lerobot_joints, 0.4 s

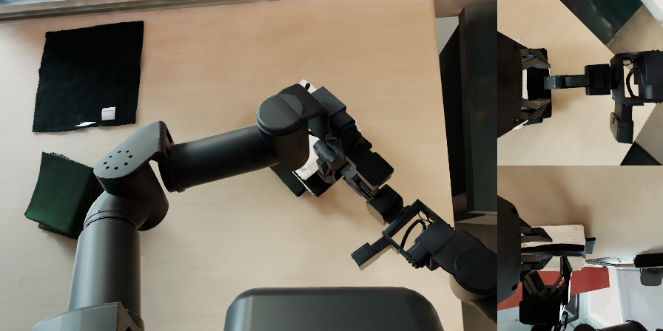R joints 17 -43 34 -112 70 1 -4, 321 -76 75, 71 64 -30, 22 20 96, 27. L joints -58 20 -85 -95 -15 22 -79, 335 -62 93, -21 -17 -96, -62 78 0, 67. Camera 153 7 923, 22 16 -96, 2 -99 -16
{"right_j1.pos": 17.4, "right_j2.pos": -42.8, "right_j3.pos": 33.9, "right_j4.pos": -112.2, "right_j5.pos": 69.6, "right_j6.pos": 0.5, "right_j7.pos": -4.1, "right_grip.pos": 25, "left_j1.pos": -58.5, "left_j2.pos": 19.7, "left_j3.pos": -85.4, "left_j4.pos": -95.1, "left_j5.pos": -15.4, "left_j6.pos": 21.9, "left_j7.pos": -78.7, "left_grip.pos": 63}

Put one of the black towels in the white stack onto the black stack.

{"right_j1.pos": 16.1, "right_j2.pos": -41.4, "right_j3.pos": 34.5, "right_j4.pos": -110.8, "right_j5.pos": 69.7, "right_j6.pos": 0.0, "right_j7.pos": -3.9, "right_grip.pos": 27, "left_j1.pos": -58.3, "left_j2.pos": 19.5, "left_j3.pos": -85.5, "left_j4.pos": -94.3, "left_j5.pos": -15.4, "left_j6.pos": 21.4, "left_j7.pos": -78.4, "left_grip.pos": 62}
